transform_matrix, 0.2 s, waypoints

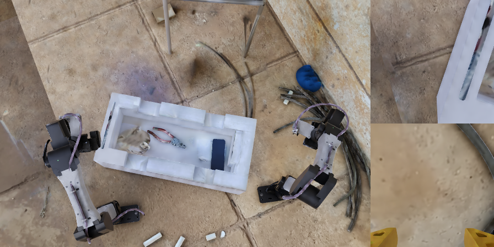R 210 -504 93, 21 -5 -98, 83 -52 21, 47. L 275 398 312, 46 -1 -89, -1 -100 0, 94. Camera -56 59 1511, 27 -3 -96, -14 -99 -1
right matrix: 0.517 0.829 0.212 0.210 0.854 -0.518 -0.053 -0.504 0.066 0.209 -0.976 0.093; gripper: 0.047
left matrix: 0.889 -0.008 0.458 0.275 -0.006 -1.000 -0.007 0.398 0.458 0.003 -0.889 0.312; gripper: 0.094

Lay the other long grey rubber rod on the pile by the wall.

right matrix: 0.210 0.973 0.092 0.245 0.978 -0.208 -0.027 -0.469 -0.007 0.096 -0.995 0.083; gripper: 0.054
left matrix: 0.888 -0.009 0.459 0.275 -0.006 -1.000 -0.007 0.398 0.459 0.003 -0.888 0.312
